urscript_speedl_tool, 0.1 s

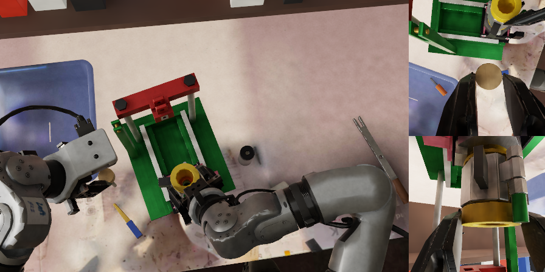R -31 773 143, -39 72 57, -82 0 -57, 50. L -153 674 129, 44 88 20, 46 -3 -89, 24. Camera 899, 0 96 27, 100 0 0

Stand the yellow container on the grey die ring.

speedl(in_tool([-0.024, 0.010, -0.003, -0.06, -0.08, 0.03]), a=5) # right
rq_move(226) # right
speedl(in_tool([0.000, 0.000, 0.000, 0.00, 0.00, 0.00]), a=5) # left
rq_move(255) # left
